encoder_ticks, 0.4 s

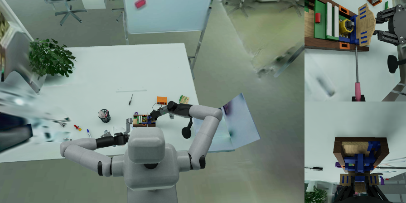R joints 90 36 -127 -84 -113 -2 -31, 438 -15 81, 4 71 -70, -100 6 1, 20. L joints -57 60 104 -122 -126 5 17, 275 22 50, 20 -70 -69, -4 -71 71, 12. Camera -170 4 1345, 51 -3 -86, -6 -100 0
3076,2456,607,1096,766,2022,1690,20,1399,2733,3233,659,611,2100,2241,12

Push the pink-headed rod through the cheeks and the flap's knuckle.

3071,2455,607,1099,764,2025,1691,0,1399,2733,3233,659,611,2100,2241,0
